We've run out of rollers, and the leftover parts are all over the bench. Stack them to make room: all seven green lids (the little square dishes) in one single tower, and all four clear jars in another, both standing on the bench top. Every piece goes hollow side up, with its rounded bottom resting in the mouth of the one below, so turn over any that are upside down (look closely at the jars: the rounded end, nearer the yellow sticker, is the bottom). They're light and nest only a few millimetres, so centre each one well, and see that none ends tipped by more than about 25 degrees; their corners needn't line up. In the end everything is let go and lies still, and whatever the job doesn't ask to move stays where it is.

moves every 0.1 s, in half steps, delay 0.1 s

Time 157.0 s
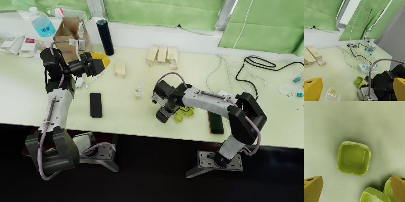C562 R524704342493598518560490579078 L456630369589495545535446424079

R502460506505446490500
R504462508505446490500
R504466508507444488500
R509470510507444486500
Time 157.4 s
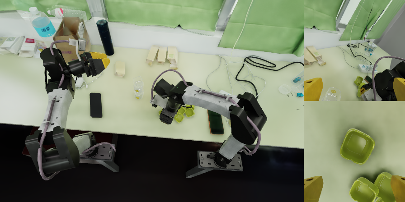C562 R527701341497599515538488592078 L456630369589495545535446424079

R508472508505446486500
R508472508505446486495
R508476508505446486495
R510478507505444484495
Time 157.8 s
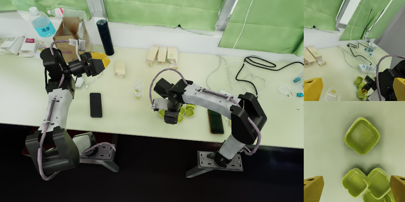C562 R531699340502599513513487598075 L456630369589495545535446424079

R510480507505444484500
R510480507505444484500
R510482503505444482500
R510484501503442482500
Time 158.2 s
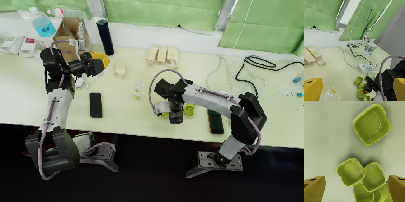C562 R535698340509599513488488598071 L456630369589495545535446424079

R510484501503442482500
R512488503503442482500
R514490501503444480500
R516494499501446480500
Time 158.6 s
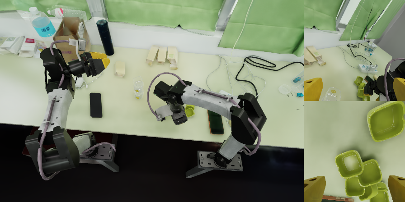C562 R537697340514598516462490592071 L456630369589495545535446424079

R518500497501450480500
R518502497501458482500
R514506499499464484500
R510506501501470488500
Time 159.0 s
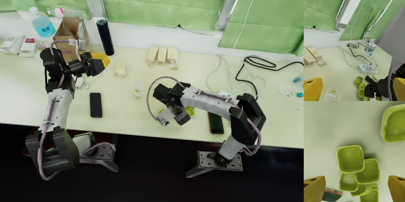C562 R539698341519596519443495582071 L456630369589495545535446424079

R508508502499474490500
R506506500500480492500
R502502502502486496500
R500502500502490498500
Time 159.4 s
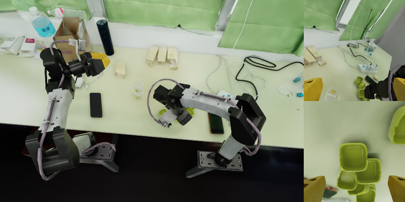C562 R540699341521596520436498577071 L456630369589495545535446424079

R502500498500492498500
R500498498500492498500
R500498500500494498500
R500518498502494502490
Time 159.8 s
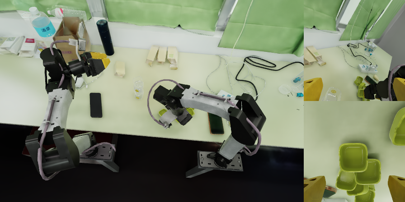C562 R540699341521596520434499575071 L456630369589495545535446424079

R502532498502494504490
R506532494502494504495
R506524496
R502518498
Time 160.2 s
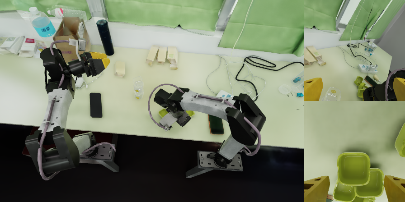C562 R541705341520596522432497573062 L456630369589495545535446424079

R502514500502498504500
R502512502
R502510500500498504500
R502510504
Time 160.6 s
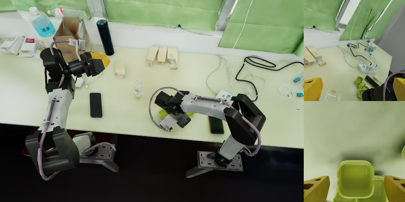C562 R541708341518596523431496572062 L456630369589495545535446424079

R504512504
R504510504
R504506502
R502502504
